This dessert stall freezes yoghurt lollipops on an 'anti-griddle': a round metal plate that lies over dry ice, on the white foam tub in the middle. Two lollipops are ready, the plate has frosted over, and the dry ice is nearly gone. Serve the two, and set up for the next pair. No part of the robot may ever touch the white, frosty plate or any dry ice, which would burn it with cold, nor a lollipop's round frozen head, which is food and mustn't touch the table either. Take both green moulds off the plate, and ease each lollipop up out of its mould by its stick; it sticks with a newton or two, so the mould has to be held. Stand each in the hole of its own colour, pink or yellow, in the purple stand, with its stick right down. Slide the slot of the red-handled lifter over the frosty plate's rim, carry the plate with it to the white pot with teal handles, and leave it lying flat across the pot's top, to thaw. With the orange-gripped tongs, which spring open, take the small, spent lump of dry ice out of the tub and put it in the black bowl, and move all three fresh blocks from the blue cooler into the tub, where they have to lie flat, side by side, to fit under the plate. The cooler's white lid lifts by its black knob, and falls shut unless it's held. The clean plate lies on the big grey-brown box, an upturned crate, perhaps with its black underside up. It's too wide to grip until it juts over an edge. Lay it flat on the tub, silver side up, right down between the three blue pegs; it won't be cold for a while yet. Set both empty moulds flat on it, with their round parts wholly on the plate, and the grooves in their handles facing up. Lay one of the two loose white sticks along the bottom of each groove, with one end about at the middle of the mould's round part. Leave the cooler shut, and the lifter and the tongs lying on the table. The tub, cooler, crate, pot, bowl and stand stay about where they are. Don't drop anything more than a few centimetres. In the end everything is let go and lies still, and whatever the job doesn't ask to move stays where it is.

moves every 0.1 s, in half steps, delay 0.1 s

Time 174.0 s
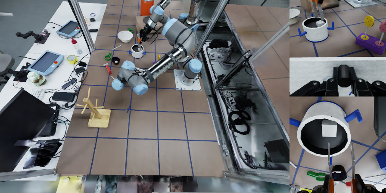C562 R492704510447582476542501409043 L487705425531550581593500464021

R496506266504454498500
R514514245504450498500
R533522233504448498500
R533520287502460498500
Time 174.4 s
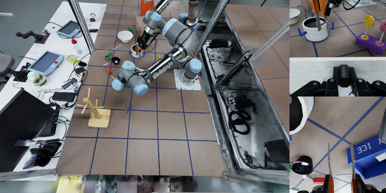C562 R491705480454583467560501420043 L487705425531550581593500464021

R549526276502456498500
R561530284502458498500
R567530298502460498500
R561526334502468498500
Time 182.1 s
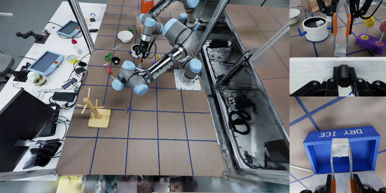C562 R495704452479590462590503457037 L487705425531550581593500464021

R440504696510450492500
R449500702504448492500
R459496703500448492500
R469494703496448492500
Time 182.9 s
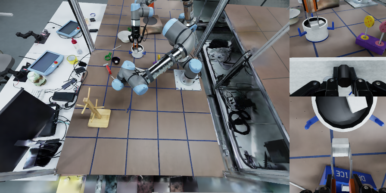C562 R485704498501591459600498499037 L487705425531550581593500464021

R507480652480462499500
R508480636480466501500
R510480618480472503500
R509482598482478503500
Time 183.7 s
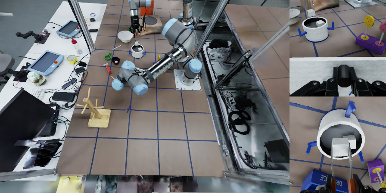C562 R487701526513585449597500524037 L487705425531550581593500464021

R500496514
R500496508
R498496506
R498496504
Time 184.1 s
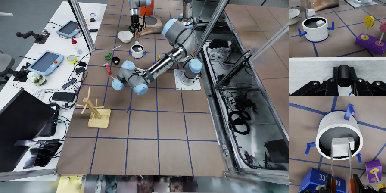C562 R487701528514584448597500525037 L487705425531550581593500464021

R498498504
hold
hold
hold
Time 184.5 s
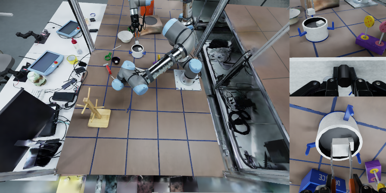C562 R487700528514584448597500525037 L487705425531550581593500464021

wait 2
R500512498
R500524498
R502536498
R504548498
R504554500500502500500
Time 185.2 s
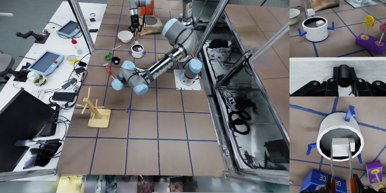C562 R486702528513584448597501525037 L487705425531550581593500464021

R504556500
R504556500
R504548500
R504544500
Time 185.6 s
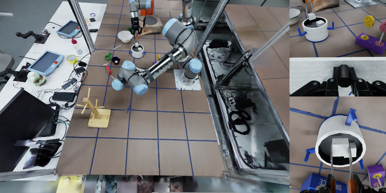C562 R487707528512584447597501524037 L487705425531550581593500464021

R504540500
R504536500
R502534500
R502526500
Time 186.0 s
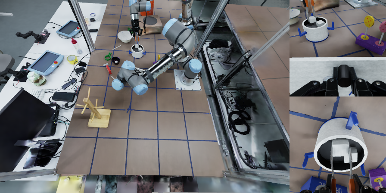C562 R487712528512584447597501524037 L487705425531550581593500464021

R502520500
R502514500500500498506
R502510500500500498506
R502506500500500498506
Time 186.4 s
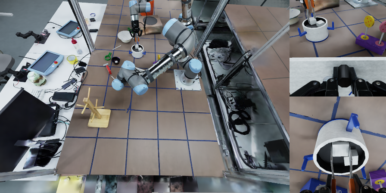C562 R487714528512584447597501524037 L487705425531550581593500464021

R502504500500500498506
R502490500
R502476500
R500464500
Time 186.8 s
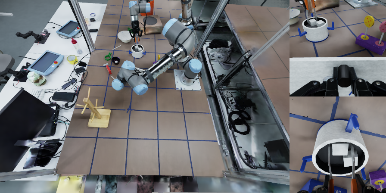C562 R487715528513584447597500524043 L487705425531550581593500464021

R498452500
R498444500
R498442500
R498440500
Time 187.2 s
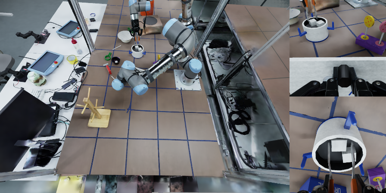C562 R487711528514584447597499524043 L487705425531550581593500464021

R498452500
R498464500
R498476500
R498484500
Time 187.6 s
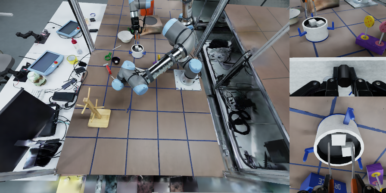C562 R487706528514584447597499524043 L487705425531550581593500464021

R498488500
R500494500
hold
hold
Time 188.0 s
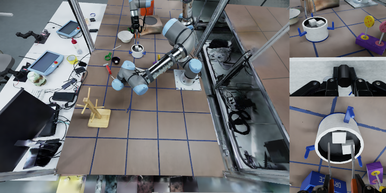C562 R487704528513584447597500524043 L487705425531550581593500464021

hold
R500504500
R500504500
R500504500
R500504500
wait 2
R498504492
R491504474502504500500
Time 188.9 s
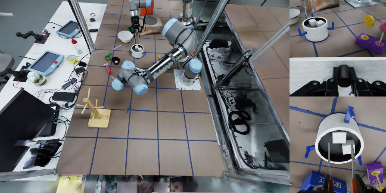C562 R487704528513584447597500524043 L487705425531550581593500464021

R480504445506508500500
R469504403508512500500
R461506361512518502500
R458510321512522502500
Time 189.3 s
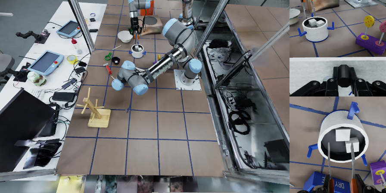C562 R485705523512585449598499521043 L487705425531550581593500464021

R463512283512528502500
R472514251510532504500
R483512298506526504500
R497512280504528504500
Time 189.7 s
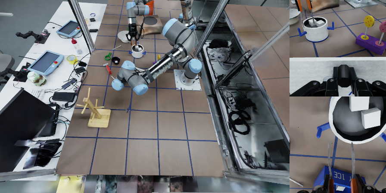C562 R480707500506588452599499510043 L487705425531550581593500464021

R512512267500530504500
R528514243498532504500
R529510293496526502500
R541510291494526502500
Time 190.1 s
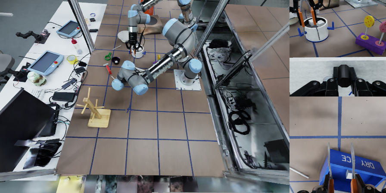C562 R480709473499588453600500498043 L487705425531550581593500464021

R553508298492526502500
R560508302490526502500
R562506320490522500500
R554504360492518500500
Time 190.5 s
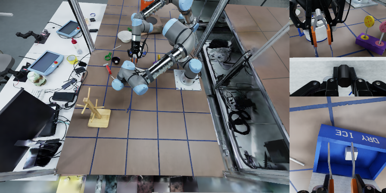C562 R485710449493587451599501487043 L487705425531550581593500464021

R539502405494512500500
R526500443496506500500
R515498467
R509496482
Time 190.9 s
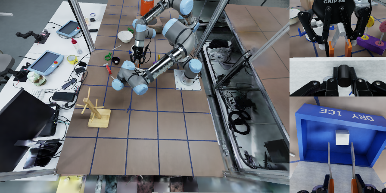C562 R489711436490586450598501481043 L487705425531550581593500464021

R506496490
R506496492
R504496494
R504496496
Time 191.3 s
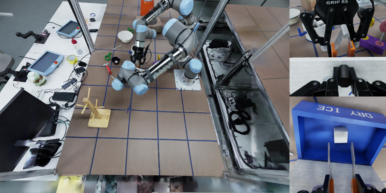C562 R490711435490586449598500481043 L487705425531550581593500464021

hold
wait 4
R500508502498498500500
R502516502496496500500
R502528502
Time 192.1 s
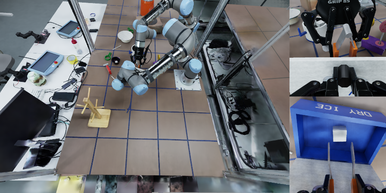C562 R491711434490585449598500481043 L487705425531550581593500464021

R498536504
R496544504
R494550504
R494554504
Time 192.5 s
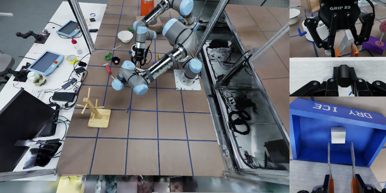C562 R491714434490585447598500483043 L487705425531550581593500464021

R494546504
R494540504
R494536504
R494532504
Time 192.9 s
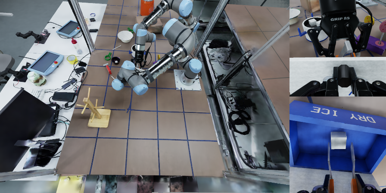C562 R491719434490584447599500483043 L487705425531550581593500464021

R494530504
R494522504
R494516504
R494510506500500500492
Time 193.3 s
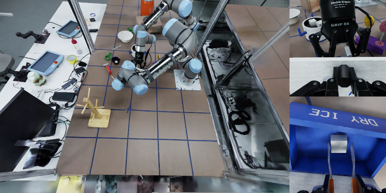C562 R491722434490584447599500483043 L487705425531550581593500464021

R494508506500500500492
R494506504500500500492
R496504504
hold
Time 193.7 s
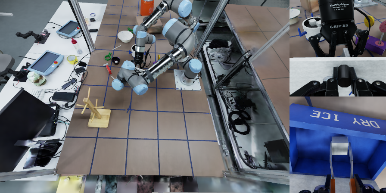C562 R491723434490584447599500483038 L487705425531550581593500464021

hold
R500490500
R500476500
R502464500
R502452498
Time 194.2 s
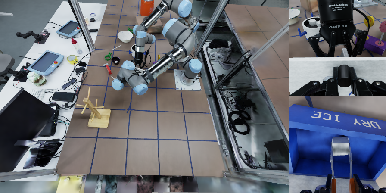C562 R491723435491585447599500483037 L487705425531550581593500464021

R500440498
R500438496
R500438496
R502442496
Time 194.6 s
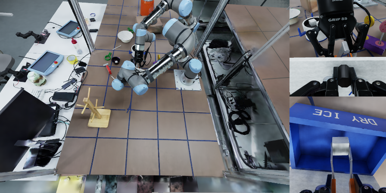C562 R491719435491585448599500483037 L487705425531550581593500464021

R502442496
R502444498
R502454496
R502464496
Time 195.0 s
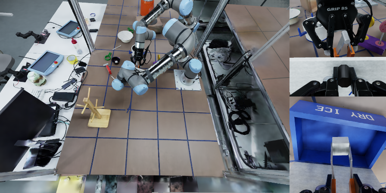C562 R490713435491585448599500483037 L487705425531550581593500464021

R502474496
R502480496
R504482496
R504486496
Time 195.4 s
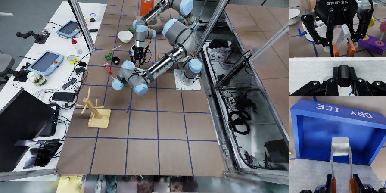C562 R490711435491585448599500483037 L487705425531550581593500464021

R504490498
R504494498
R504498498
R504502498
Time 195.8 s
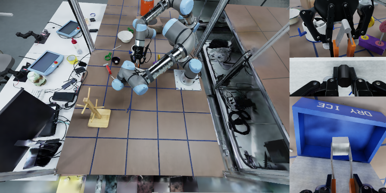C562 R490709435490584447598500483037 L487705425531550581593500464021

R502504498
R500504500
R500504500
R498504500
R498504500
R498504502
R498504500
R498504502
hold
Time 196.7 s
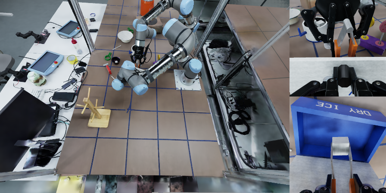C562 R491709435490584447599500483037 L487705425531550581593500464021

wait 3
R494496512500504500500
R480488547500510500500
R459476599500518500500
R441458662498528500500
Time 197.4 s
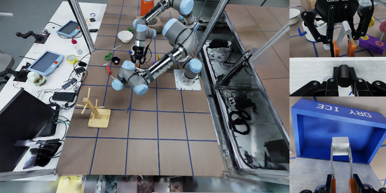C562 R490710436490585448598500482037 L487705425531550581593500464021

R431448722496538502500
R446458688498532502500
R453458722496538502500
R468462745496542502500
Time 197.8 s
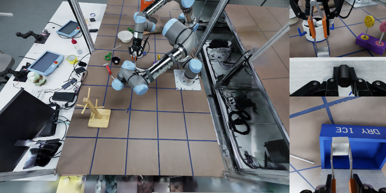C562 R483705458483584449595500469037 L487705425531550581593500464021

R480470701498534502500
R493472724498538502500
R509480728498540502500
R522486731498542502500
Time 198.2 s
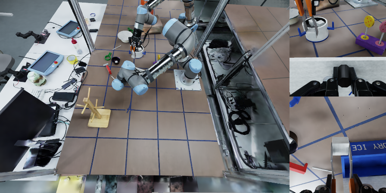C562 R480702484475584451589500455037 L487705425531550581593500464021

R529490713496538502500
R529494667498530502500
R524496611498520502500
R516498566498512500500
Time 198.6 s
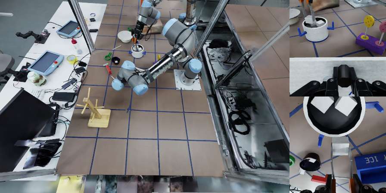C562 R482701509467583455582500442037 L487705425531550581593500464021

R509498534500508500500
R505498518
R502496508
R500496506
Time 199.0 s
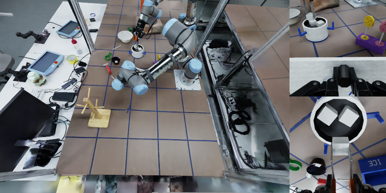C562 R484701515466583456579500439037 L487705425531550581593500464021

R500496504
hold
hold
hold
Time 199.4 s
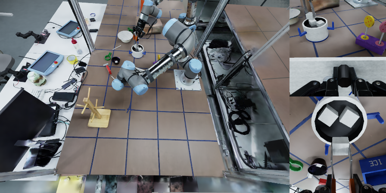C562 R484700515465583456579501438037 L487705425531550581593500464021

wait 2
R500512498
R500524498498498500500
R500536498
R500546500498498502500
R500552500
R500552502498500502500
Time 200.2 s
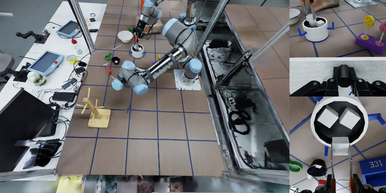C562 R484703515465582455579500439037 L487705425531550581593500464021

R500554502
R500546500
R500542500
R500538500
